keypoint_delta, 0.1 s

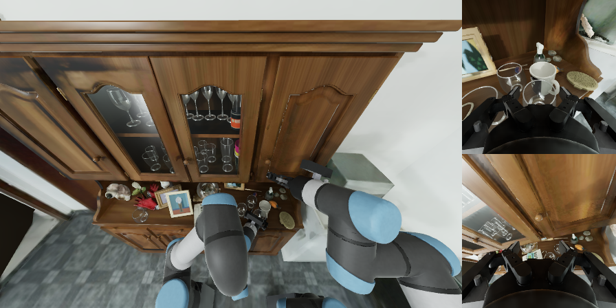R 185 404 317, -26 58 77, 91 42 -1, 85. L 183 866 377, 48 50 72, 83 0 -55, 85. Camera 960, 0 66 75, 100 0 0

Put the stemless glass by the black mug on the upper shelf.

R500500500500500500500500500 L503513506467500523534500479
